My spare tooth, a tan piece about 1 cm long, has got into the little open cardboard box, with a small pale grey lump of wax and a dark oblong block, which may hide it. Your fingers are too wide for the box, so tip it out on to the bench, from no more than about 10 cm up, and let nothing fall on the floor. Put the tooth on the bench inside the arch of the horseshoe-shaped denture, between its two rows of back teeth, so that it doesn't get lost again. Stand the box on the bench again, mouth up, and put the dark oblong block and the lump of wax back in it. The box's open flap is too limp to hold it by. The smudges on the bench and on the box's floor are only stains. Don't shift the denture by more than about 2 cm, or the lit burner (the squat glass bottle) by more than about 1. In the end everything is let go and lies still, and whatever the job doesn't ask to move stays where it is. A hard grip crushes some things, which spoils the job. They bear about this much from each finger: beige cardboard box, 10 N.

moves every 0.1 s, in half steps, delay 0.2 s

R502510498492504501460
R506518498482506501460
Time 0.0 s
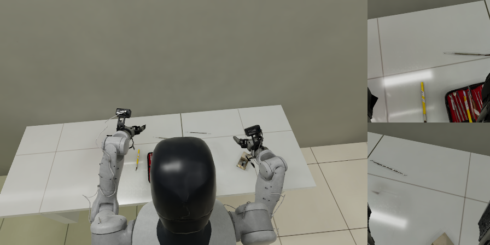C556 R572742398469527591594497533121e575770279 L426740410507557582600501491120e404753299

R508524497474508500466
R510526497470512500485
R508528497470512502495
R508528499470512502500e559476520
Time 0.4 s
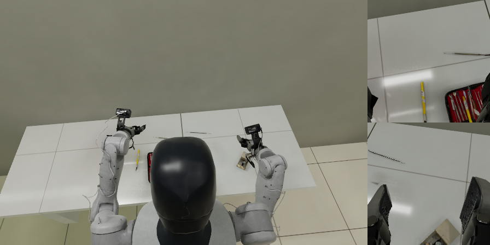C556 R574748397474542587596503527077e578769281 L426740410507557582600501491120e404753299

R512532499468512500500e573468519
R512536495464510497500
R510534497466512502500
R512532499468514500500e572452527
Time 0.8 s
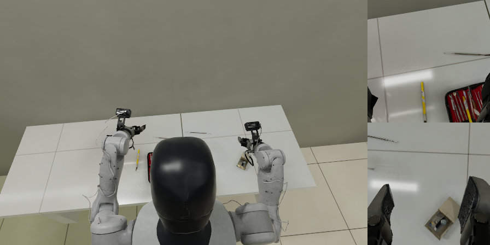C556 R576755396481561577598510516074e588765286 L426740410507557582600501491120e404753299

R512532499468512500500e605424516
R516536495466510498500
R516536495464512497500
R514536495464512499500e570408533
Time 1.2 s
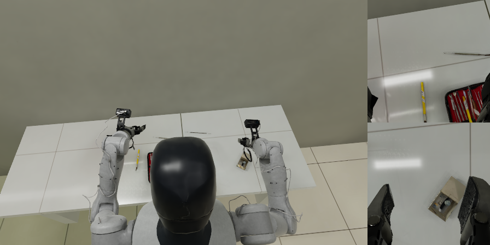C556 R578762395486578561599514504074e601754292 L426740410507557582600501491120e404753299

R520534495466512498500
R522534496466514498500
R516532497466514500500
R518530497466514500500
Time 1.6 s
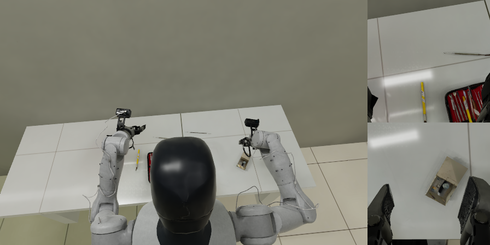C556 R581770393490591540599514491074e613738299 L426740410507557582600501491120e404753299

R518530497468514500500
R520528499468514500500
R518528499466514500500
R520526499466514500500
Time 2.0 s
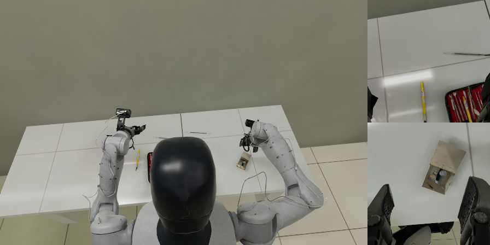C556 R583777392492598517597512478074e616725309 L426740410507557582600501491120e404753299

R516524501470512500500
R516520503476510498500
R512516503482508499500
R508506503490506499500
